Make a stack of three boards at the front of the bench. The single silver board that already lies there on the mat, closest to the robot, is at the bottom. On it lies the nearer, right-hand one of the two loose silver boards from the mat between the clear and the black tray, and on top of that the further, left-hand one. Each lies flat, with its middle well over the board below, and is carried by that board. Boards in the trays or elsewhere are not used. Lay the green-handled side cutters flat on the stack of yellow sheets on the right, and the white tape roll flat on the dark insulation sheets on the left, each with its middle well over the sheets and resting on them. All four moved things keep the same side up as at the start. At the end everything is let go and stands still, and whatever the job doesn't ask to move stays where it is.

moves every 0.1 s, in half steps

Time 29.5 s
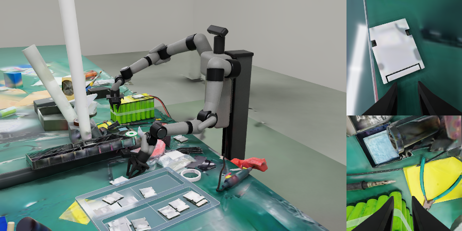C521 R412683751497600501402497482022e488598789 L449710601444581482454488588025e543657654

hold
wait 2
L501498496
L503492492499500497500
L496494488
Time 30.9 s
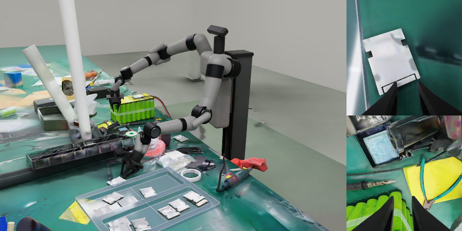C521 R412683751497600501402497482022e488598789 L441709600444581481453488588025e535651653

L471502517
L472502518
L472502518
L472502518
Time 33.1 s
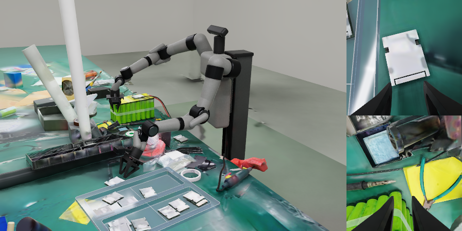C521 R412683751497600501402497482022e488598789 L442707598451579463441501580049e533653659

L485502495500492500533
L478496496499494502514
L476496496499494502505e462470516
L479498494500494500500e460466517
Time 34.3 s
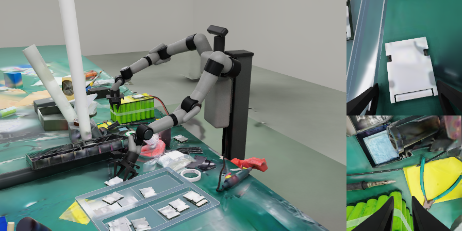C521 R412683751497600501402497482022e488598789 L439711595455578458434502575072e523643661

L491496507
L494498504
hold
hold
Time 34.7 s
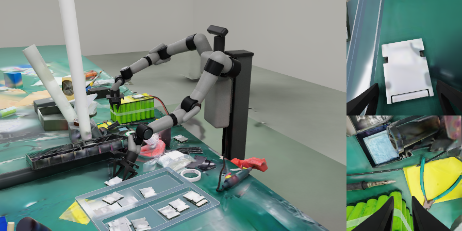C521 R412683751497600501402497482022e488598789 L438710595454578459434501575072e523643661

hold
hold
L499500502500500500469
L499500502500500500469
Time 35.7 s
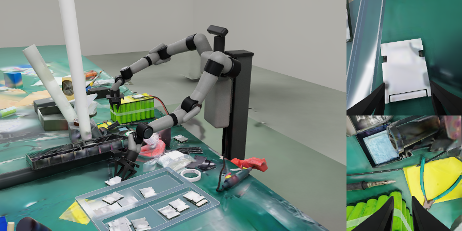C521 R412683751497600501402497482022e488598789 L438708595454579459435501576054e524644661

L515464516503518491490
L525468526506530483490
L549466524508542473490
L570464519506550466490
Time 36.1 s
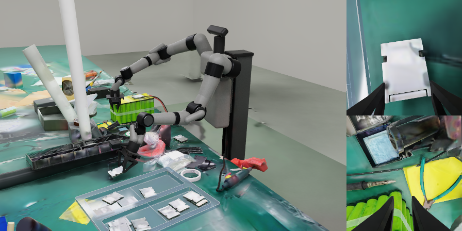C521 R412683751497600501402497482022e488598789 L443700604456587477457502590054e531648656

L582468521504554465490
L587478523504554465490
L596482522503556467490
L595474519503556469490
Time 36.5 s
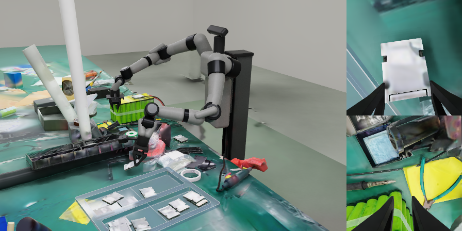C521 R412683751497600501402497482022e488598789 L459697614473596498499502600054e547641636

L600470523503558473490
L603468528504560478490
L598466539503560486490
L596468547505558491490
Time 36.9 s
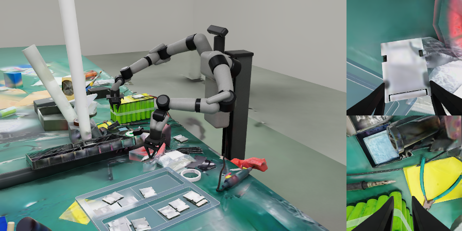C521 R412683751497600501402497482022e488598789 L479691624488599511542495591054e562622621

L593474561507556498490
L596480564510552501490
L597496573513544507490
L594504570511536510490
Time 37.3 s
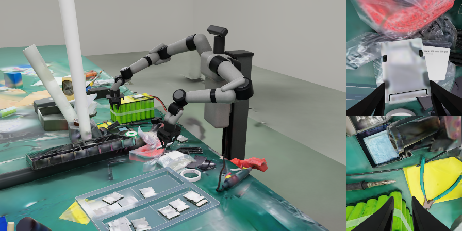C521 R412683751497600501402497482022e488598789 L496686640490596524572490569054e578606617

L588518574512528513490
L584526579516522514490
L577534581517514517490
L579542588520510516490
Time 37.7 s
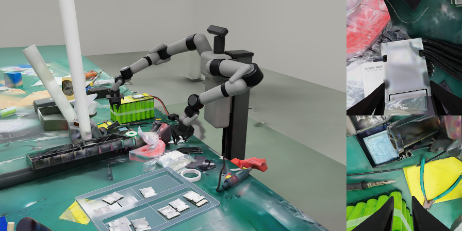C521 R412683751497600501402497482022e488598789 L511691657482591538582493556054e585593618

L572538589521508518490
L564530589520508520490
L550518580516506521490
L548514573511504517490
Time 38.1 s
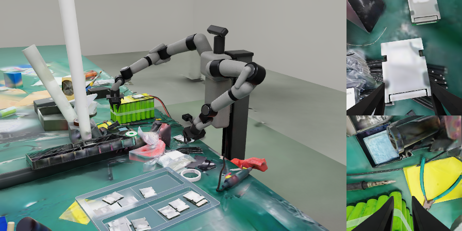C521 R412683751497600501402497482022e488598789 L524697674473582550586497551054e588592619

L534506554509502512490
L520500539507502509490
L505498521504502508490
L502498513
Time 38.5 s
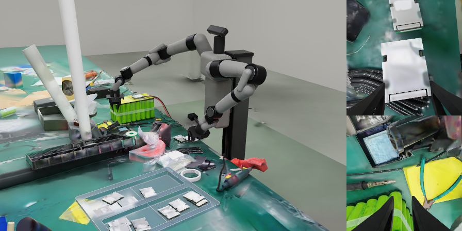C521 R412683751497600501402497482022e488598789 L528698679470580552587500550054e589593620

L499496508
L499496508
L499496508
L498496506
L498498506
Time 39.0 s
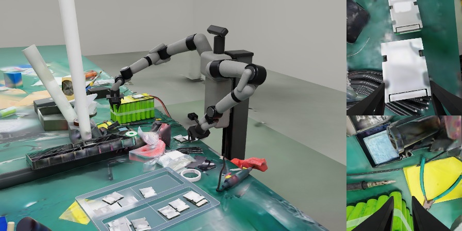C521 R412683751497600501402497482022e488598789 L528698680469579553587500550054e589593620

hold
hold
hold
hold
L493502514
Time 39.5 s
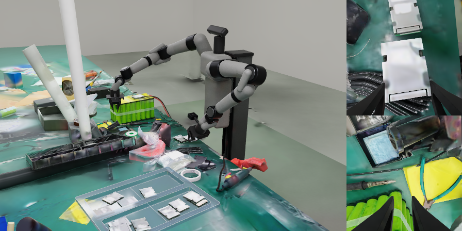C521 R412683751497600501402497482022e488598789 L528698681469579553587500550054e589595620

L485504529500498500490
L471506551500494500490
L456504565
L449504577501496503490
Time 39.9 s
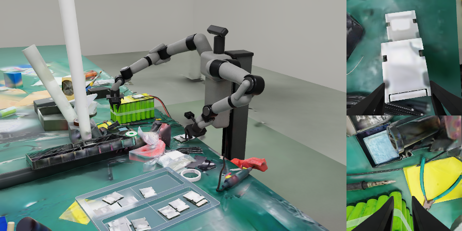C521 R412683751497600501402497482022e488598789 L523700691468579552585499553054e587607620

L448504579499496502490
L462512565499496502490e457578514
L473518552e455552514
L476526513
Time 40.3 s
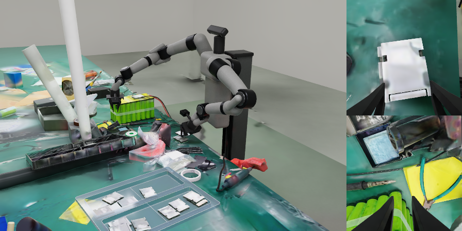C521 R412683751497600501402497482022e488598789 L517702705467578553584499554054e581622622

L480526495
L494522494
L494516492e483494500
L495508496e484490498
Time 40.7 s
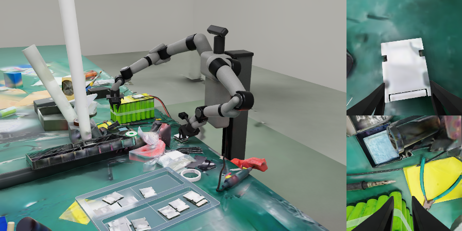C521 R412683751497600501402497482022e488598789 L516706704466579552584500555054e578624623

L494502494
L494502494
L498502495
L498502495
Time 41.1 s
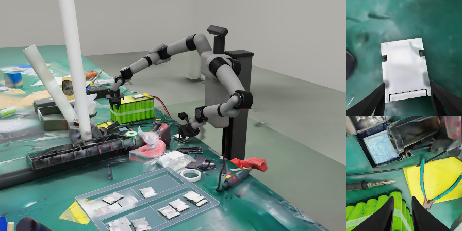C521 R412683751497600501402497482022e488598789 L515706704466579551584500555054e578623623

hold
hold
hold
L500500500500498500514
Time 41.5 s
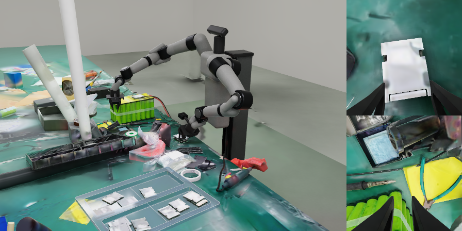C521 R412683751497600501402497482022e488598789 L515706704466579551584500555054e577623623

L500500500500498500514
L500500500500500500511
hold
hold
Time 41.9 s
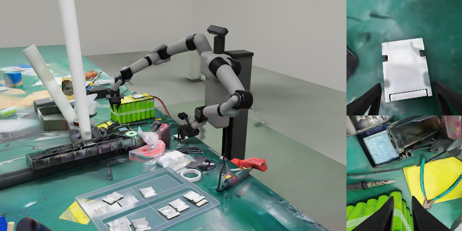C521 R412683751497600501402497482022e488598789 L515706704466579551583501555065e578622622

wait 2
L506488496
L510476491
L507472462499494497500
L506478436496488494500
L508484401490480492500e513408488
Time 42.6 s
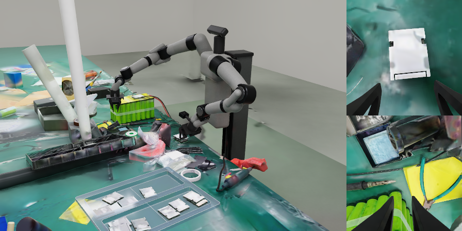C521 R412683751497600501402497482022e488598789 L517702696466580549580498560065e581613621

L502482382490476492500e515398493
L498484368486476493500
L504488365486474491500
L506484370490474492500
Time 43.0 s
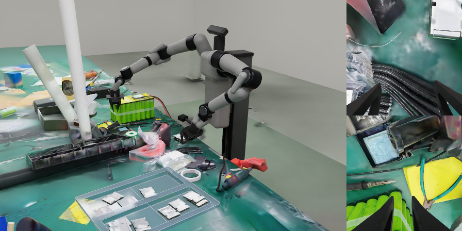C521 R412683751497600501402497482022e488598789 L518698673463585538568497573065e585596620

L507486369490474492500
L505492366491474490500
L504494370491474490500
L502500371492474493500
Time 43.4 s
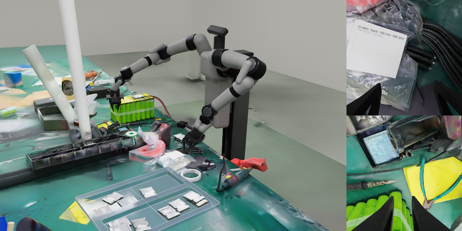C521 R412683751497600501402497482022e488598789 L519698647463589526554498584065e589587622

L500506375494474494500
L500510375494474492500
L499510379496474492500
L499510379496474492500
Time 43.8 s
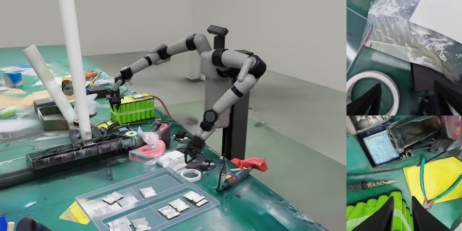C521 R412683751497600501402497482022e488598789 L519700621464592514536499593065e588585621

L500512381496474492500
L500512400498476493500
L506516413500480494500
L506514443501486496500
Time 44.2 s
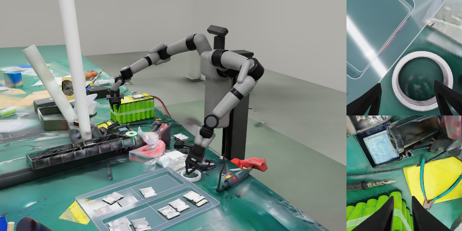C521 R412683751497600501402497482022e488598789 L518701599465594506521501598065e586588620

L506510460499490496500
L504508484501494496500
L500504500
L504504501
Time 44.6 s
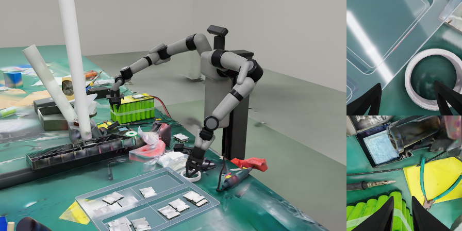C521 R412683751497600501402497482022e488598789 L518702596466594505518501598065e585590620

L506502500
L506502500
L504502499
hold
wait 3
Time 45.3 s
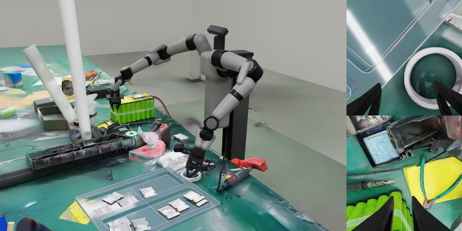C521 R412683751497600501402497482022e488598789 L519702596466594506518500598065e585590620

L500506500500500500461
L500510500500500500461
L499514502500500500475
L496514501
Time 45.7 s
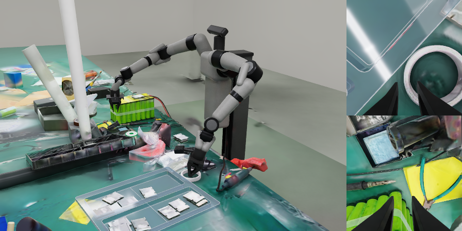C521 R412683751497600501402497482022e488598789 L519704596467594506517500599024e585591619

L494518500
L494522500
L495522502
L494520500
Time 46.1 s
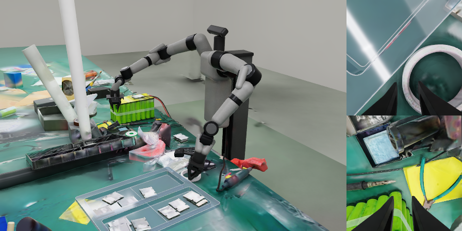C521 R412683751497600501402497482022e488598789 L520709596468594507517498599026e583594619

L492510497
L492502497
L492498497
L492498497
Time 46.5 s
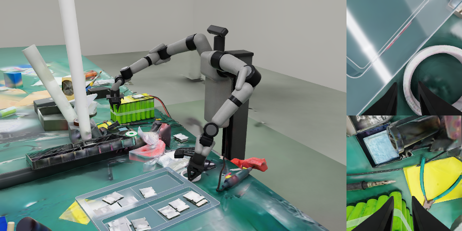C521 R412683751497600501402497482022e488598789 L519710596467594507517499599026e583595619

L496500501
hold
hold
hold
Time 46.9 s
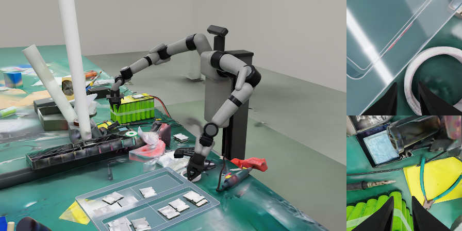C521 R412683751497600501402497482022e488598789 L519709596467594506517500598026e583595619

L499500502500502500474
L500500500500502500474
L500500500500500500488
L500500500500500500492
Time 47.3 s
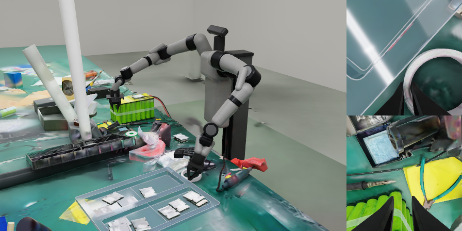C521 R412683751497600501402497482022e488598789 L519709596467594506518500598010e583595619

L500500500500500500492
L499500502500500500492
L503486503
L507470505
L519464517
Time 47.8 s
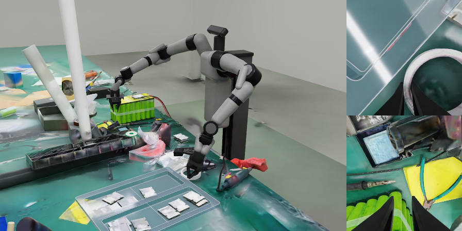C521 R412683751497600501402497482022e488598789 L519707598466594506519500598010e584593619

L529464525
L549482552
L556492569
L563498580
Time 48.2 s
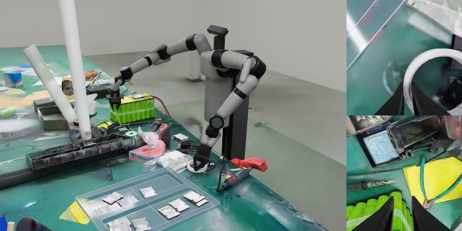C521 R412683751497600501402497482022e488598789 L528704610466594506519500598010e589585622

L561496579
L553500566
L545504552
L529516527
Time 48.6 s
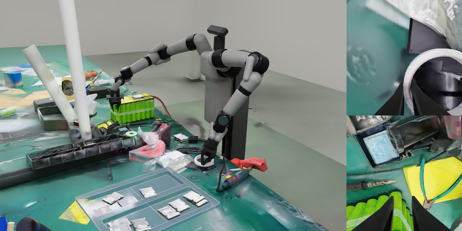C521 R412683751497600501402497482022e488598789 L537704623466594506518500598010e592582624

L516526514
L505524504
L501520503
L503510499
